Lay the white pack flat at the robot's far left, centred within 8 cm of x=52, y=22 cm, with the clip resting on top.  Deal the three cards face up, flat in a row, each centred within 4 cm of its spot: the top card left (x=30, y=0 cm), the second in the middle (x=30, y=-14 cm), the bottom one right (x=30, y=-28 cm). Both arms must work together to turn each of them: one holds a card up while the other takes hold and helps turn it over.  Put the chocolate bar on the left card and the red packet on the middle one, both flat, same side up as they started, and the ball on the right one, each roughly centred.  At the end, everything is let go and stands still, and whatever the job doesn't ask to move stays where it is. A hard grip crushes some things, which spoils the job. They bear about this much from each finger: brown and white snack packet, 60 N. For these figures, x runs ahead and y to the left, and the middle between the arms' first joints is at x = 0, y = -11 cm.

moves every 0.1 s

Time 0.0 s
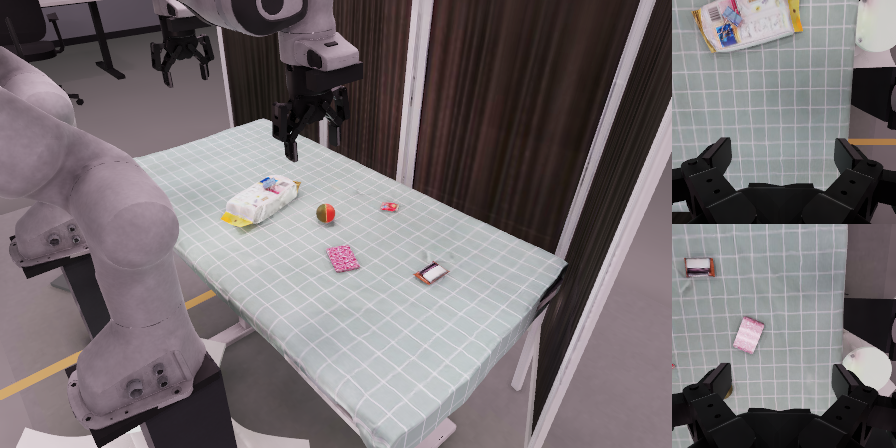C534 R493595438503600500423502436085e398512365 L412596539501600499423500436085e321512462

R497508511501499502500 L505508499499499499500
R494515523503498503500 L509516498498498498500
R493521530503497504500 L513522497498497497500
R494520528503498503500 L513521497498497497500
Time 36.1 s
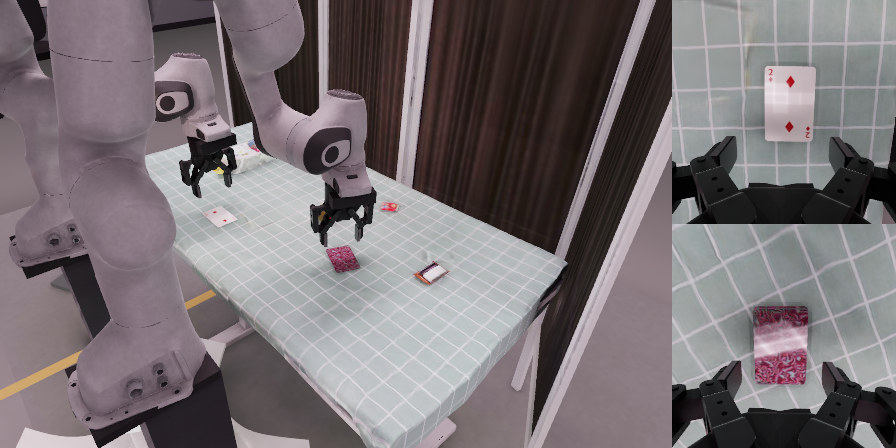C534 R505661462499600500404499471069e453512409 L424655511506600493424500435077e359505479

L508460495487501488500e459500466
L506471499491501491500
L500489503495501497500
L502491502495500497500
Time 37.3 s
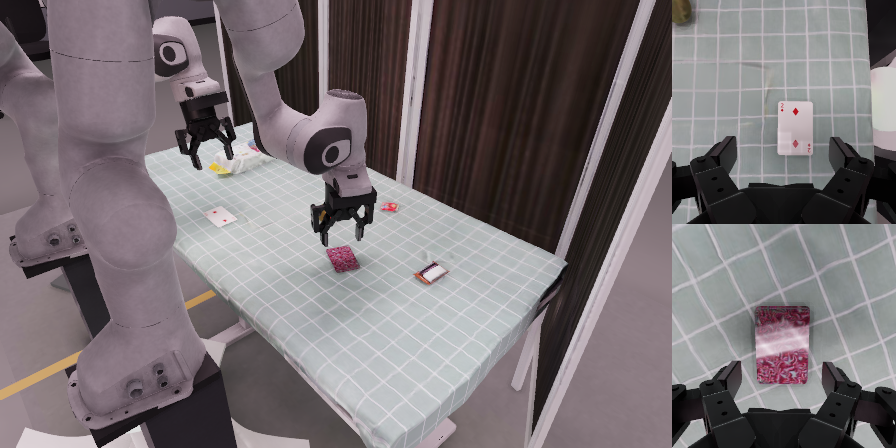C534 R505661462499600500404499471069e453512409 L428638512522594474424500435077e344506469

L500499500
hold
hold
R500505500501500499460
R500509500501500499460
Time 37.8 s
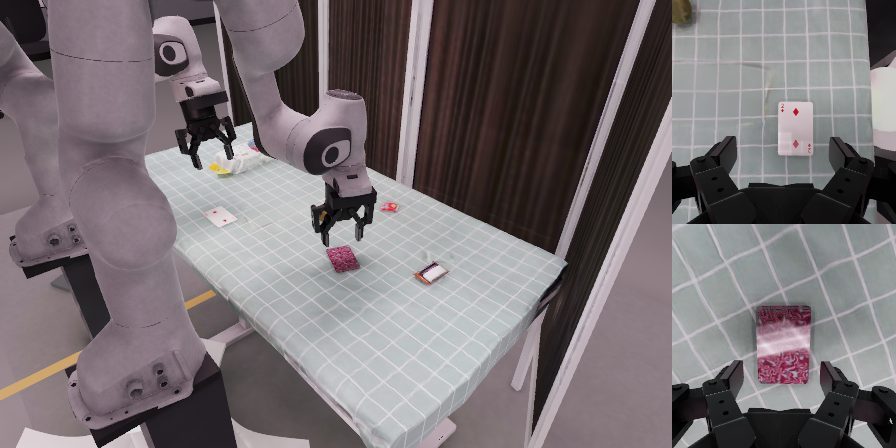C534 R505662462500600501404500471061e454512410 L428638512522594474424500435077e344506469

R499512499500500500460
R500511500500500500460
R501509501500500500460
R500511500500500500461
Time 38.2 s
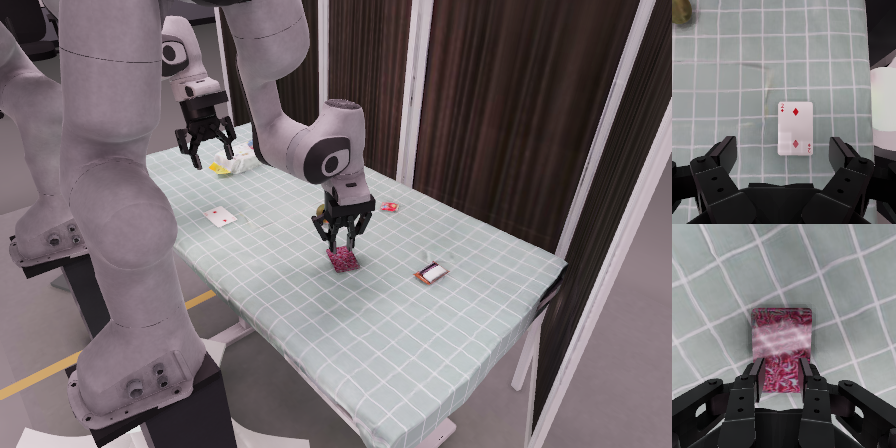C534 R505666462500600501404500471025e456514412 L428638512522594474424500435077e344506469

R500510500500500500470
R501507501500500500479
R501505500500500500488
R501505501
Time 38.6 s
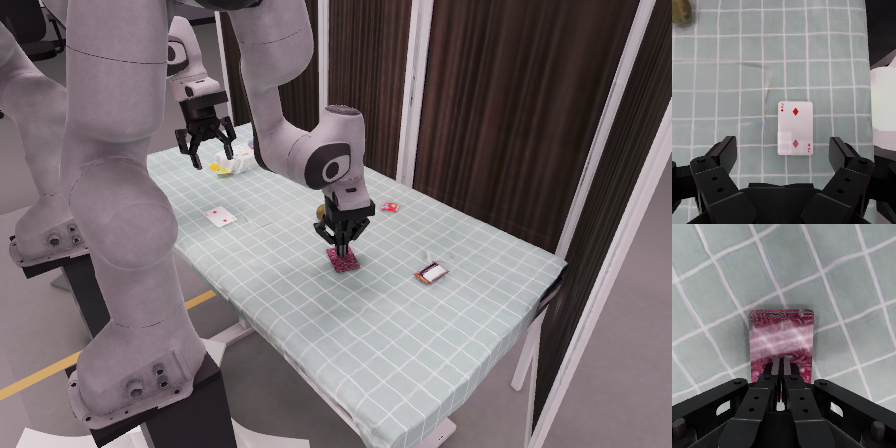C534 R505669462500600501404500471001e458515413 L428638512522594474424500435077e344506468

R500504500
R500502501
R499501505
R497501509
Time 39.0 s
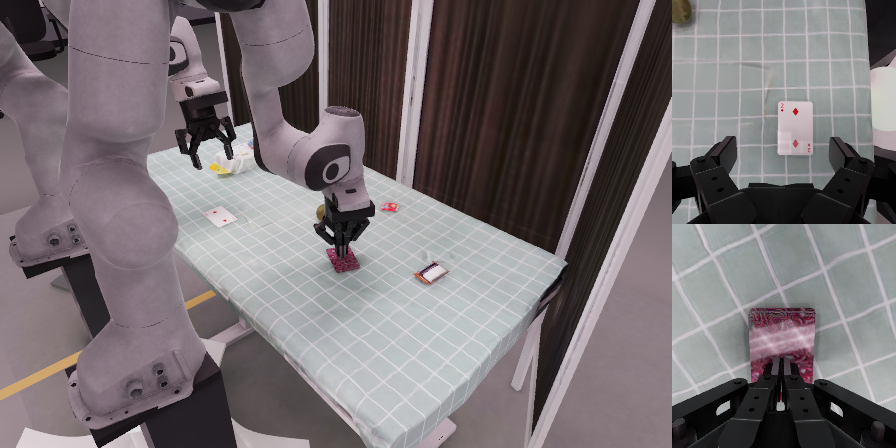C534 R505669463500600501404501471001e459516414 L428638512522594474424500435077e344506468

R496501511
R497501510
R498501510
R497501511
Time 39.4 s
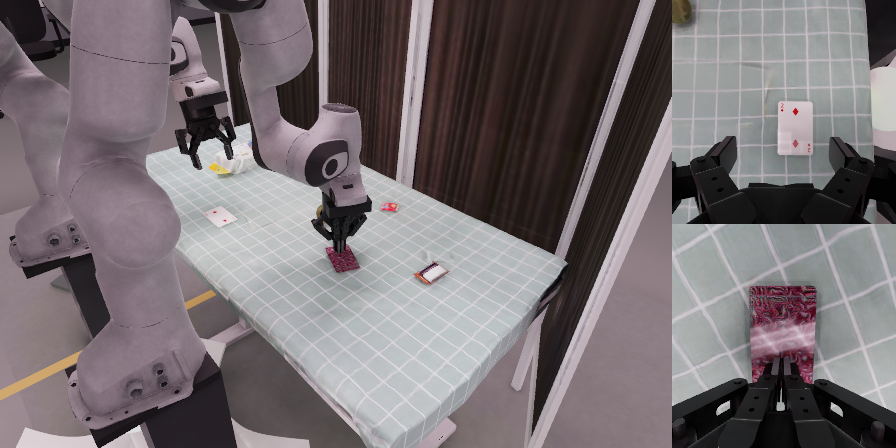C534 R504669468500600501404501471001e458516416 L428638512522594474424500435077e344506468

R496501511
R496501510
R498501506
R499500503
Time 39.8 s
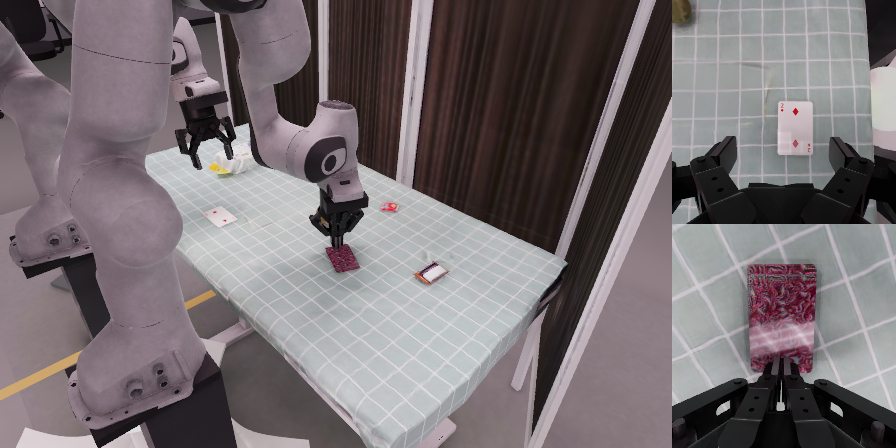C534 R502669471500600501404501471001e458517417 L428638512522594474424500435077e344506468

R500497502
R499493502
R498494505500500501540
R496498507500500501540
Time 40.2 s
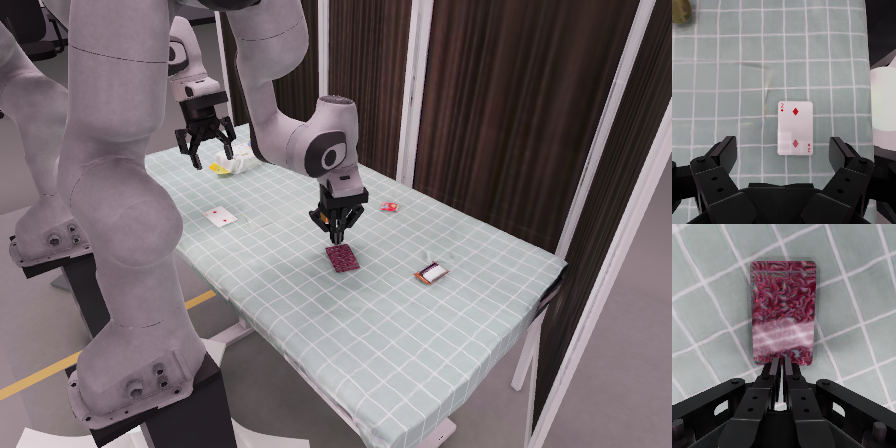C534 R502667472500600501404501471008e457516416 L428638512522594474424500435077e344506468

R497503508500500501540
R498504507500500500540
R498505506500500500540
R498506505500500500539
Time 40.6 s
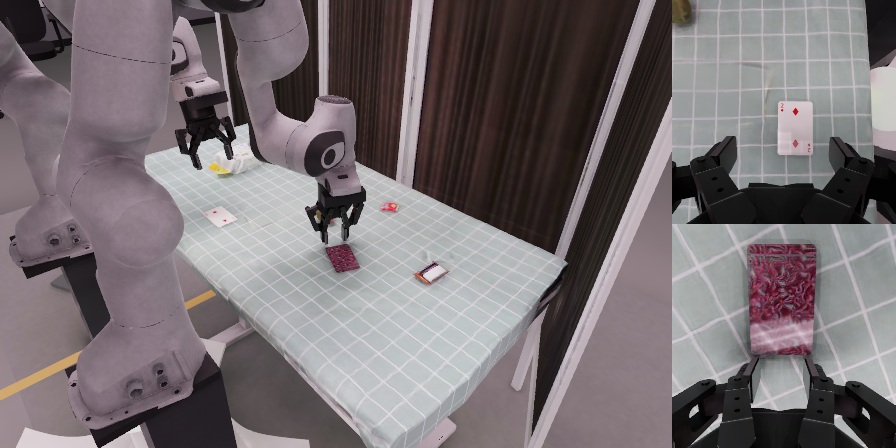C534 R501668475500600501404500471042e458517418 L428638512522594474424500435077e344506468

R500507503500500500530
R501507501500500500522
R501506500500500500513
R500505500500500500505
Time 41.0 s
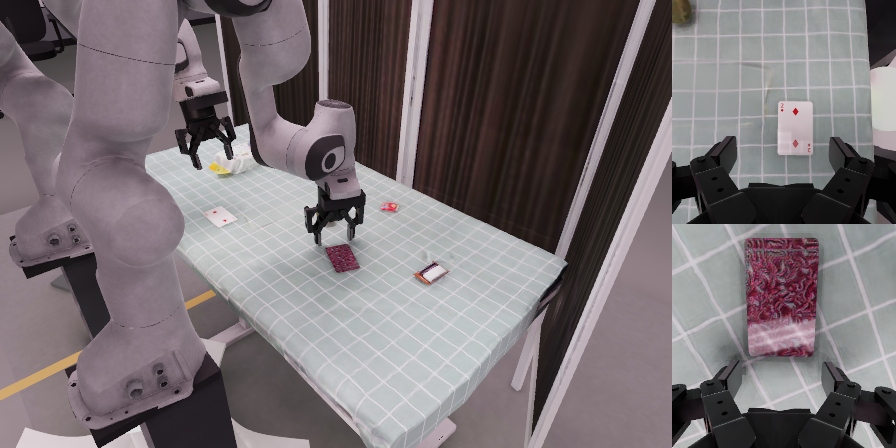C534 R501670475500600501404500471068e459518420 L428638512522594474424500435077e344506468

R500503501
hold
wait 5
R501492498
R501484496
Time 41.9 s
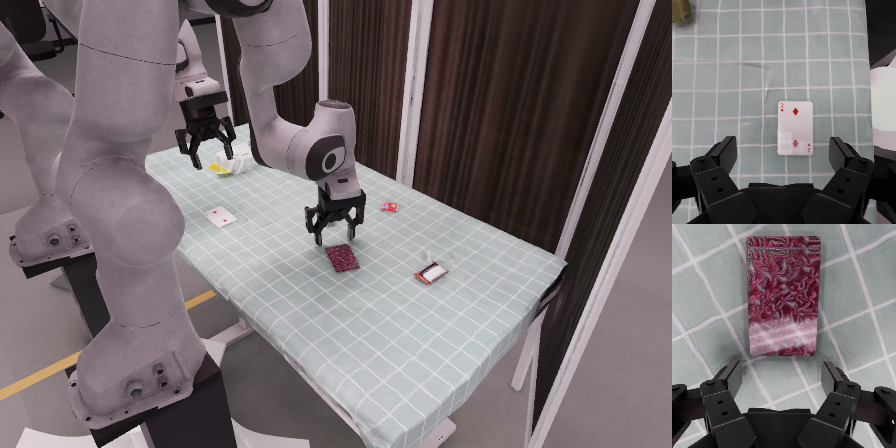C534 R502669475500600501404501471068e458518419 L428638512522594474424500435077e344506468

R504479485
R504481477
R504489478
R502494486
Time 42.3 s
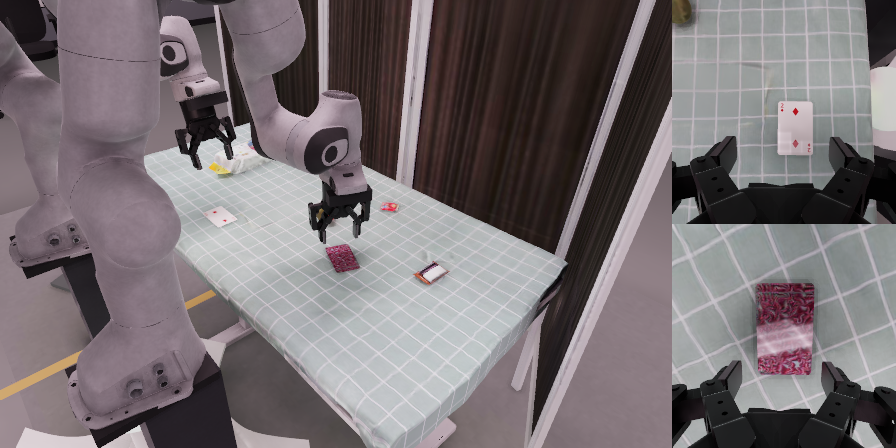C534 R504663468501600501404501471068e454513413 L428638512522594474424500435077e344506468

R500497492
R501497492
R501496492
R500497493
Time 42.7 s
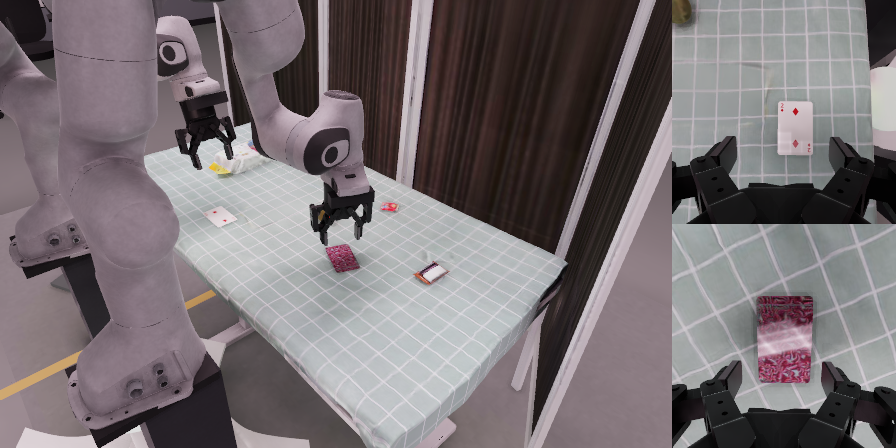C534 R505662465500600501404501471068e454513411 L428638512522594474424500435077e344506468

R500498493
R501498492
R501497494
R500498497
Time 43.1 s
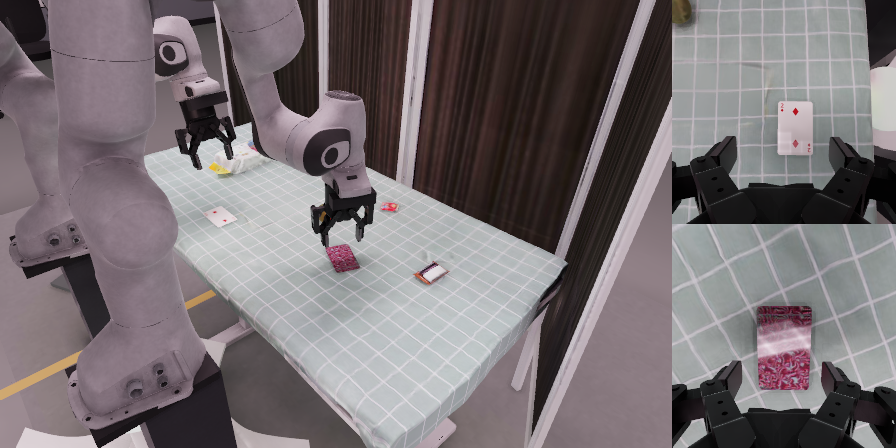C534 R505661462500600501404501471068e453512410 L428638512522594474424500435077e344506468

R499499499
hold
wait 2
R499503499500500500460
R499507499500500500460
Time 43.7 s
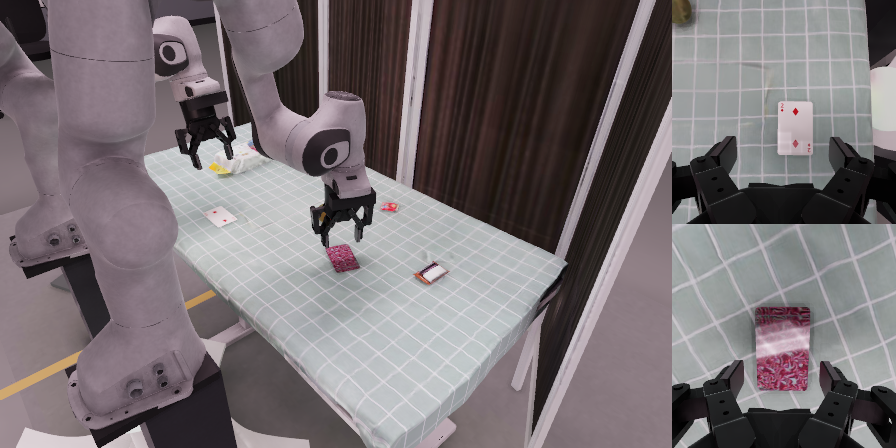C534 R505662462500600501404500471060e454512410 L428638512522594474424500435077e344506468

R500511499500501500460
R501512500500501500460
R501510500500500500460
R501509501500500500462
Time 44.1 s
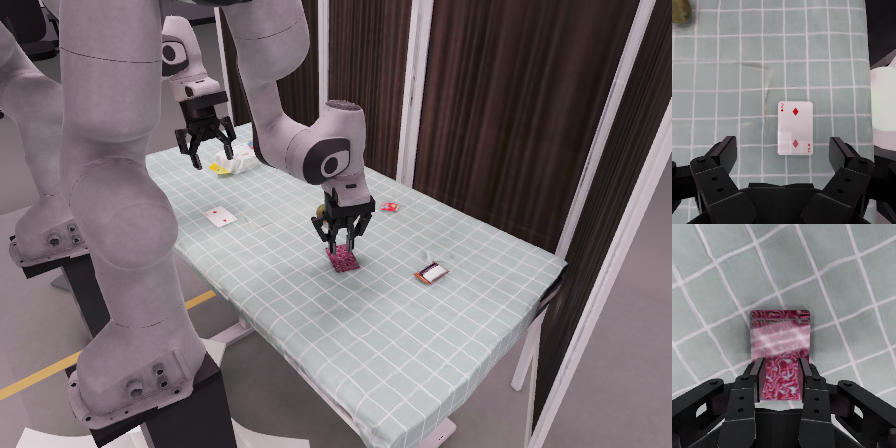C534 R505666462499600501404500472025e456514412 L428638512522594474424500435077e344506468

R501508500500501500471
R501507501500501499480
R501505501500500499489
R500505501
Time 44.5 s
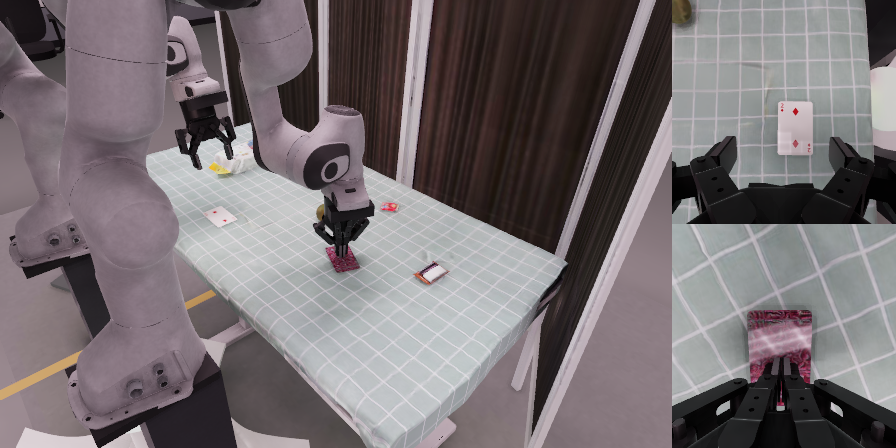C534 R505669462500600501404500472001e458515413 L428638512522594474424500435077e344506468

R501503500
R501502500
R500501505
R498501509
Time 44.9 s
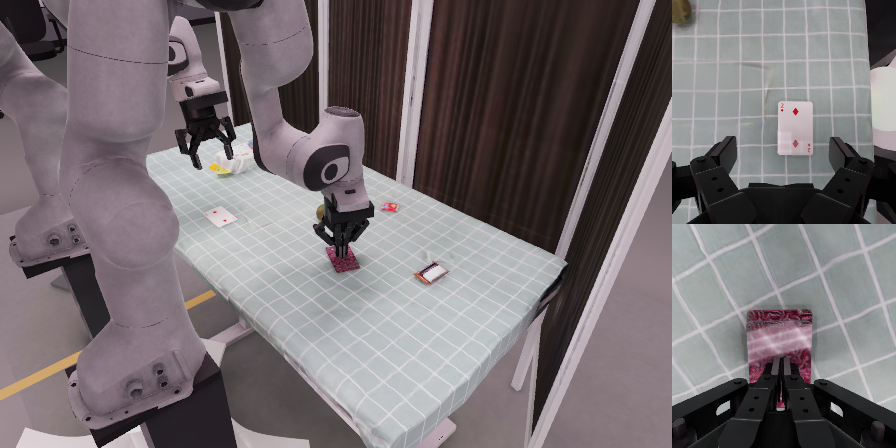C534 R505669463500600501404500472001e458516414 L428638512522594474424500435077e344506468

R497501512
R497500511
R498500510
R498501511
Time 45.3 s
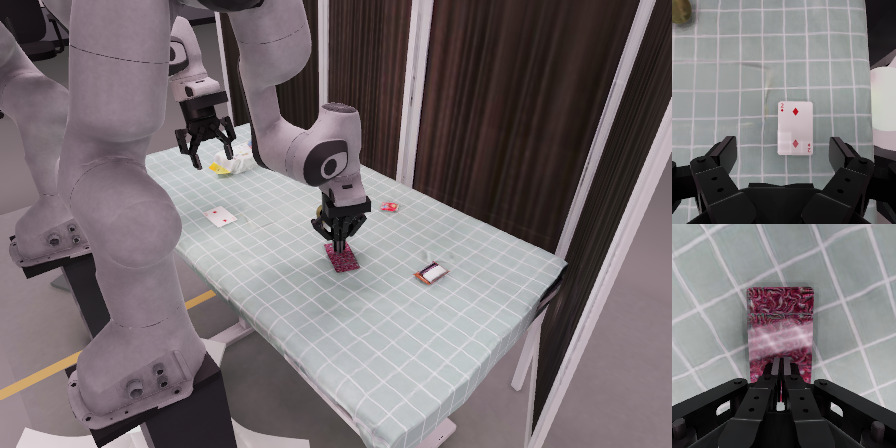C534 R503669467500600501404500472001e458516416 L428638512522594474424500435077e344506468

R497502511
R497501511
R498500507
R499499503
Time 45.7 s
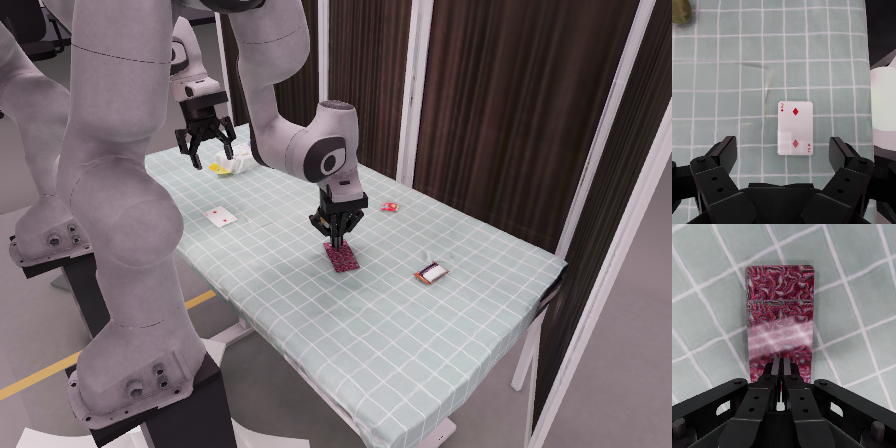C534 R502669471500600501404500472001e458517417 L428638512522594474424500435077e344506468

R500497501
R500493502
R499494505500500500540
R498498508500500500540
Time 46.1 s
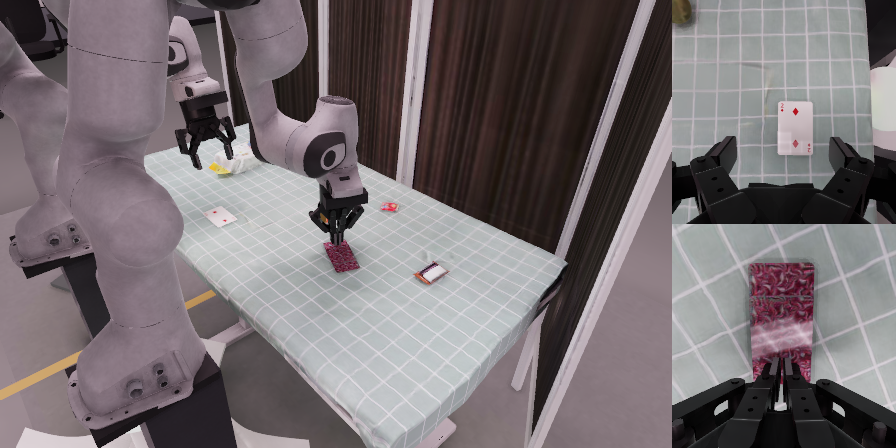C534 R502667472500600501404501472008e457516417 L428638512522594474424500435077e344506468

R497502508500500501540
R498503507500500500540
R499504506500500500540
R499505505500500500539
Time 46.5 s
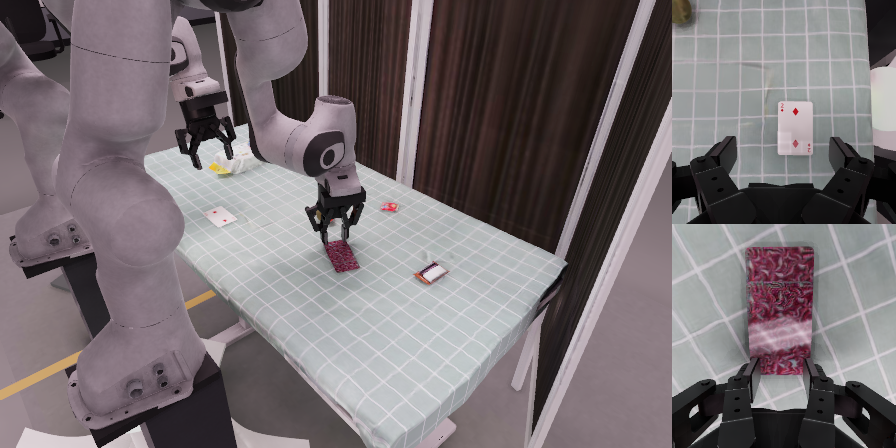C534 R501668474500600501404500472042e457517418 L428638512522594474424500435077e344506468

R500507503500500500530
R501506502500501500522
R501506501500501500513
R501505501500500499505
